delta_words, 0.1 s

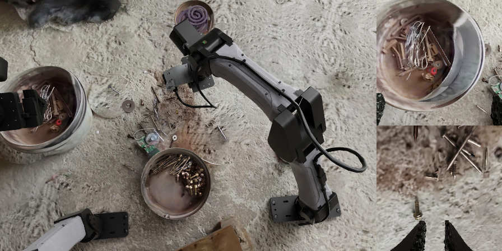R 17 734 325, -12 98 14, -34 -17 92, 19. L -346 498 160, -4 90 43, 99 -1 10, 94. Camera 794, 0 97 24, 100 0 0

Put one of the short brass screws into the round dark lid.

R right 4 down 17 near 7 tipnear 4 tipright 4 L right 0
